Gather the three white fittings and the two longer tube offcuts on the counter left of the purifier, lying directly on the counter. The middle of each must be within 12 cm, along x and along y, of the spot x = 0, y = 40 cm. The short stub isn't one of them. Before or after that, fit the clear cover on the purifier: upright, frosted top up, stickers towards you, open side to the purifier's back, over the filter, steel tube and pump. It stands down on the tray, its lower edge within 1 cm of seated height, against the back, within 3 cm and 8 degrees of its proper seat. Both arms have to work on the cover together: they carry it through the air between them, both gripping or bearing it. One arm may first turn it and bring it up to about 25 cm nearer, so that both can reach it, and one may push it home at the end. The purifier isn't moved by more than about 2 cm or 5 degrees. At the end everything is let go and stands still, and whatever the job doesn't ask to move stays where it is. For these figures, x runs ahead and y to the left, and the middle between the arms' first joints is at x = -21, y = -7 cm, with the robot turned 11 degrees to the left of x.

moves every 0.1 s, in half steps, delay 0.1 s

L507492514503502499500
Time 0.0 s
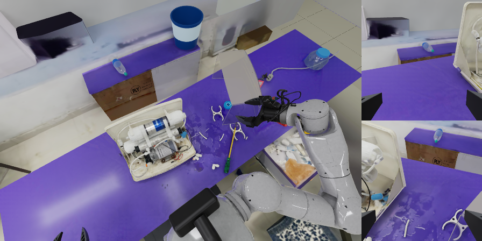C563 R568668346433558547559503581089e630661247 L395699231482527595598496519090e479713164

L513486526506506496500
L527470556514512493493e493494490
L538456581520516489493e489494491
L552452598521522488489
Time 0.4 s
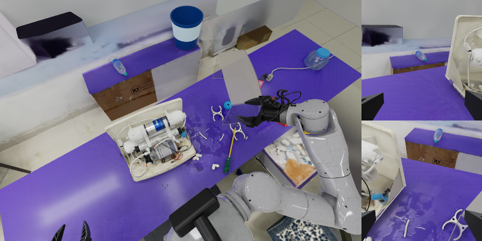C563 R568668346433558547559503581089e630661247 L399694239488520597599491514085e477713164

L555444606524522487492
L554436613527522488489
L554434613529524489492e464524545
L559434613528524486489e462522549
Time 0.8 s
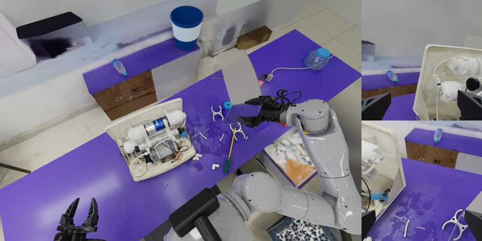C563 R568668346433558547559503581089e630661247 L411681264507500600598479493070e471718173

L562438610526524487493
L568434606526526487490
L572434603526526487493
L581438597522526490491
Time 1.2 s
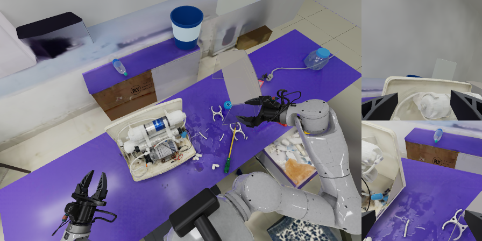C563 R568668346433558547559503581089e630661247 L424669286523482596592472473057e465722186

L590440592519528491494e475510564
L599444582517530492493e473504554
L606452575513530495500
L614454563510530498495
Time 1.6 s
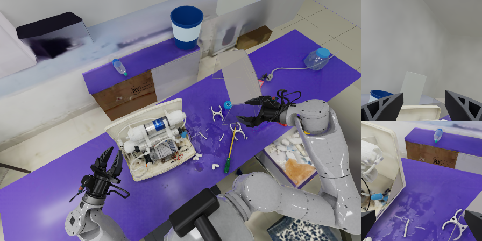C563 R568668346433558547559503581089e630661247 L444659304540470587583471452048e462724199

L622456556507530499500
L626462547504530502500
L630466538502530505500e481494551
L633470528499530506500e477490545
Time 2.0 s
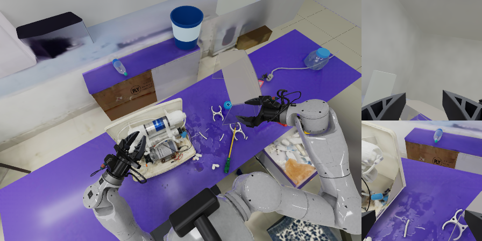C563 R568668346433558547559503581089e630661247 L466652313555468577572473437045e461724210

L636476520497530507500
L637482514495528511500
L637486512494528513500
L637500508494528517500e476478557
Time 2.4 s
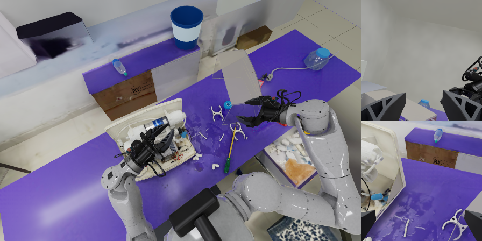C563 R568668346433558547559503581089e630661247 L498648318574476563558474423045e458721222

L636514505493528521500e467474558
L628544499489528530500
L622560492486526535500
L601584487486522540500
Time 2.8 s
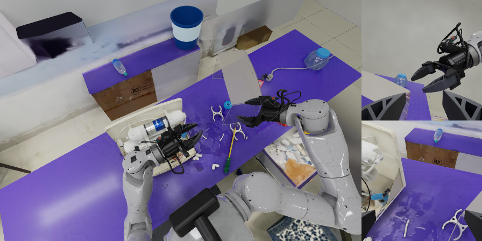C563 R568668346433558547559503581089e630661247 L524657318587497549547477415045e452716232

L585600482486520544500e428452537
L559620481485514548500e405438529
L539630478487510551500
L521634474488506550500
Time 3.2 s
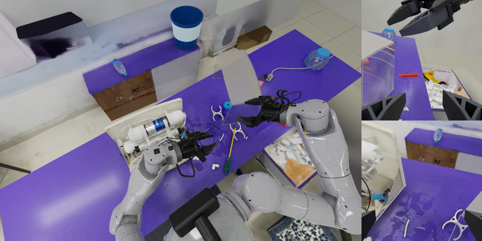C563 R568668346433558547559503581089e630661247 L538677314589526538544481412045e442708239

L511636472489506548500
L504636471489506548500
L504636473489504548500e465424543
L502634472491504549500
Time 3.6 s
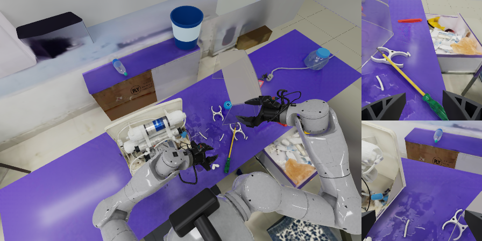C563 R568668346433558547559503581089e630661247 L541705308576557531546488412045e432696245

L502634472491504549500
L506620472491506544500e525442562
L505608476492506541500e536448560
L501574487496504527500
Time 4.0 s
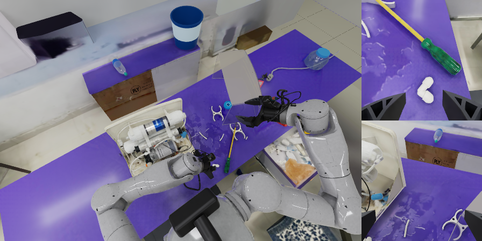C563 R568668346433558547559503581089e630661247 L542735302550583524546498411045e434684256

L502546490497502516500
L500522496498500508500e510484516
L502506496e502482510
L497500503
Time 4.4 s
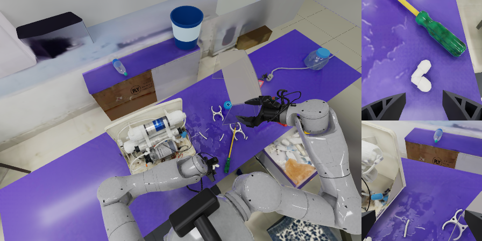C563 R568668346433558547559503581089e630661247 L542740300545587522545500411045e437681260

hold
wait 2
L505510504
L510518507
L518536513500498500500e522486519
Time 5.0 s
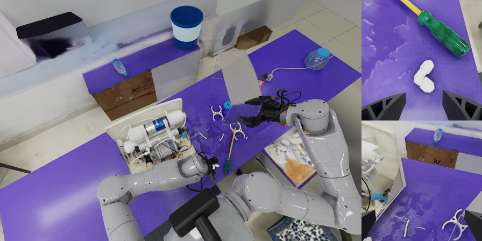C563 R568668346433558547559503581089e630661247 L543742301545587523545500411045e439679262

L526552516500496500500e532486526
L519550515
L519542511
L515530505e523484517
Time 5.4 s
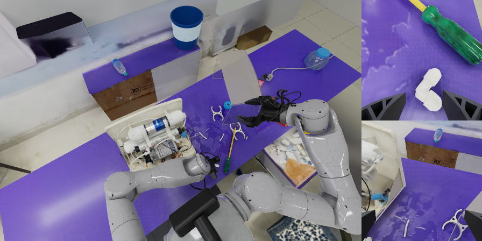C563 R568668346433558547559503581089e630661247 L547751305544586524547501412045e444678265

L511520501e518472519
L500508504501500503473
L499504502499500502473
L499502502500500500485
